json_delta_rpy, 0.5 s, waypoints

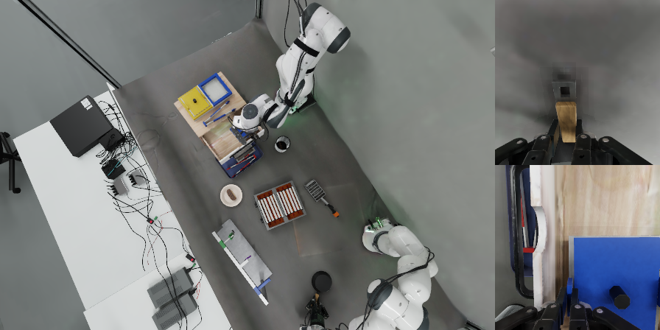R 348 -401 178, 0 -2 -100, 16 -99 2, 7. L 491 627 15, -46 -33 -83, 59 -81 -1, 18. Camera 563 -58 1479, -8 -15 -99, -86 50 0

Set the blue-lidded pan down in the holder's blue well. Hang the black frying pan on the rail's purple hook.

{"right": {"position": {"x": 13.0, "y": 2.4, "z": 90.7}, "rotation": {"roll": -0.2, "pitch": -0.3, "yaw": -0.4}, "grip": 0.00}, "left": {"position": {"x": 0.0, "y": -0.1, "z": 0.0}, "rotation": {"roll": 0.1, "pitch": 0.0, "yaw": -0.1}, "grip": 0.00}}
